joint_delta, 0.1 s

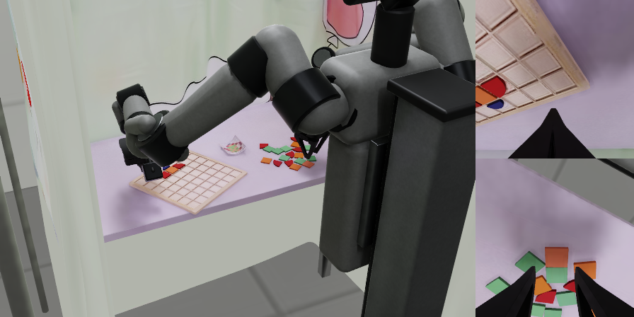R joints -50 41 -63 -88 -81 -65 -36, 406 -161 44, 2 -1 -100, -39 92 -1, 35. L joints -31 38 -26 -81 -115 -63 -17, 537 271 47, 34 -4 -94, 8 100 -1, 0. Camera -724 656 867, 76 -40 -52, -46 -89 0

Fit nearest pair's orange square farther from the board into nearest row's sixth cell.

R508494502505492500507501 L501505499500502505500500
